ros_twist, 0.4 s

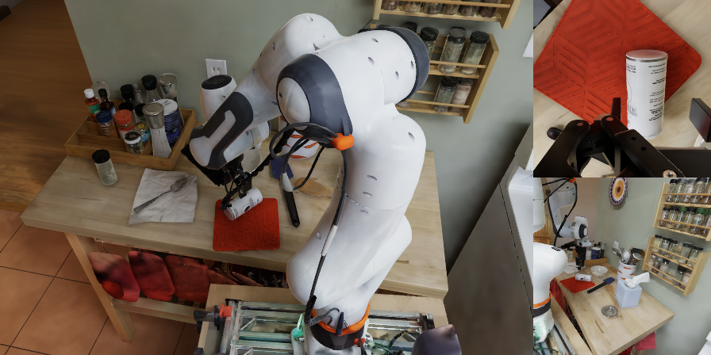R 344 263 110, 2 -6 -100, 73 69 -3, 66. Camera -449 115 964, 70 5 -71, 8 -100 0

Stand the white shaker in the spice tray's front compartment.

twist: {linear: {x: 0.026, y: -0.042, z: -0.007}, angular: {x: 0.61, y: 0.32, z: 0.07}}
gripper: {position: 0.065}
